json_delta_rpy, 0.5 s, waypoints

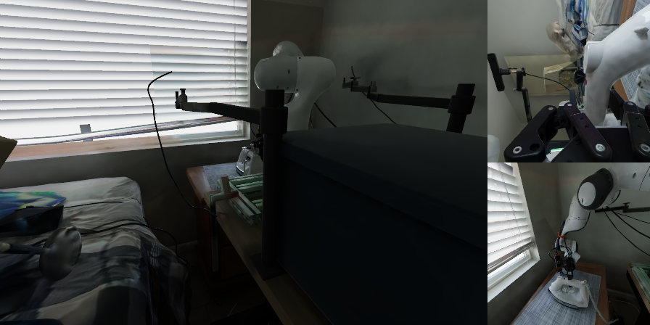R 404 -35 120, -32 95 1, -4 0 -100, 46. Camera -696 491 468, 87 -39 -31, -41 -91 0

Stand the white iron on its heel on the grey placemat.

{"arm": {"position": {"x": 1.6, "y": 3.2, "z": -2.9}, "rotation": {"roll": -1.1, "pitch": -1.5, "yaw": 0.0}}}
